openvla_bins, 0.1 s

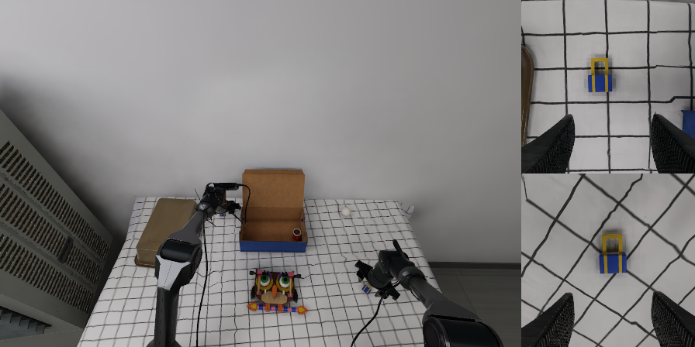R 374 385 829, 4 66 75, 66 55 -52, 54. L -158 159 1027, -2 39 92, 100 -3 4, 54. Camera 936, 0 -69 -73

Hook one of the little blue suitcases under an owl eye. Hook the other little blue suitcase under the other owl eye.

128 128 128 128 128 128 141 127 128 130 127 128 128 139
